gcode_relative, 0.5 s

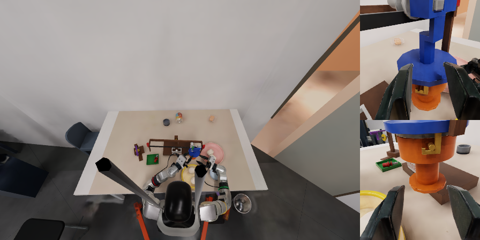R 341 -130 107, 48 88 -4, 87 -48 -6, 46. L 332 -62 191, 73 -69 -4, -69 -72 -5, 32. Camera -71 -6 1077, 63 2 -78, 3 -100 0

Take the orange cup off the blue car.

T1 G91 G1 X-0.6 Y0.8 Z0.4 A-0.1 B-0.4 C-0.3 S46.2
T2 G91 G1 X-0.2 Y-0.3 Z0.4 A0.0 B0.0 C0.0 S33.2
